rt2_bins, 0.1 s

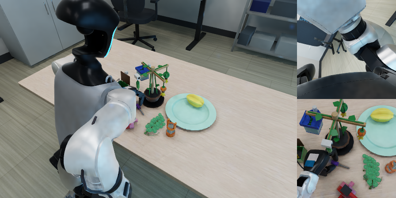R -144 -148 106, -22 91 -35, 55 -18 -81, 95, tips -40 25 131, -44 135 125, -59 42 53. L 253 77 12, 3 -61 -79, 90 -32 28, 13, tips 23 74 116, 24 95 119, 54 44 49. Camera -220 -413 694, 55 48 -68, 66 -75 0

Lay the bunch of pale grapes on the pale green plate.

0 137 130 123 131 120 134 0 128 128 128 128 128 128 128 128 128 127 133 136 125 128 130 255 128 128 128 128 128 128 128 128 128
